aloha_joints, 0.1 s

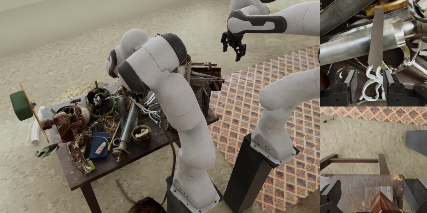R joints 0 -39 1 -153 -1 114 45, 338 -228 310, 1 -2 -100, -100 -2 -1, 85. L joints -112 -20 111 -134 25 130 -98, 471 224 130, -15 2 -99, 55 -83 -9, 31. Camera -470 640 1150, 59 -34 -73, -50 -86 -1
[-1.959, -0.344, 1.938, -2.341, 0.443, 2.264, -1.716, 0.37, 0.005, -0.689, 0.016, -2.664, -0.014, 1.981, 0.785, 1.00]

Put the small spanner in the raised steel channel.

[-1.966, -0.350, 1.950, -2.369, 0.479, 2.294, -1.723, 0.37, 0.005, -0.689, 0.016, -2.664, -0.014, 1.981, 0.785, 1.00]
